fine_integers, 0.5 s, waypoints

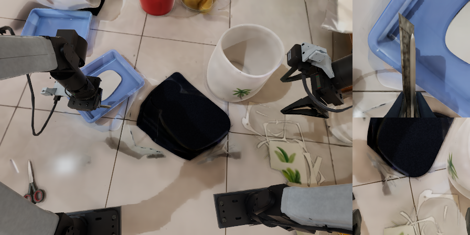R 263 -312 265, 4 46 -89, 91 -38 -15, 98. L 347 209 97, -3 1 -100, 98 -21 -3, 11. Camera 115 -1 621, 30 -9 -95, -11 -99 6
26320,-31238,26496,-22963,-14782,-4157,9753,34717,20899,9671,-24219,-19566,283,1053

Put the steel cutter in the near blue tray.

26321,-31228,26514,-23033,-14636,-4187,9820,43078,18704,8770,-21703,-22707,75,0
